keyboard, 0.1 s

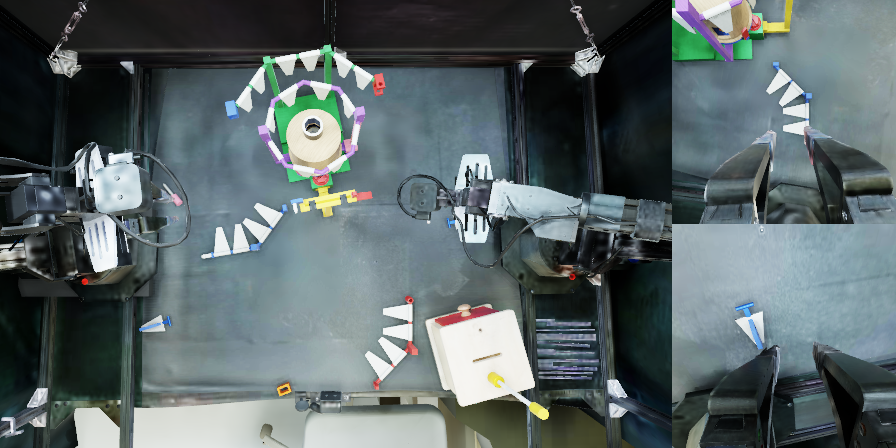R 266 752 119, 7 98 16, 2 -16 99, 26. L -231 558 71, 52 85 10, 21 -2 -98, 21. Camera 857, 2 100 9, 100 -2 0

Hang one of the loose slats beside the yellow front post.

R> d4 f2 s2 k1 q1
